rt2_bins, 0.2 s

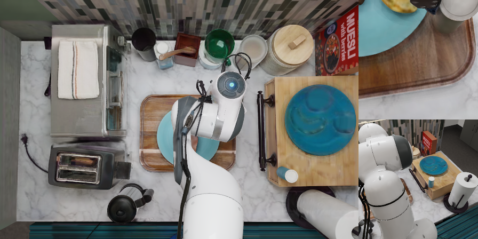R 597 -78 98, -1 0 -100, 99 -15 -1, 42. Camera 482 39 1088, 5 1 -100, 0 -100 -1

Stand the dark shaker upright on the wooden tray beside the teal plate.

0 128 128 123 128 128 128 250
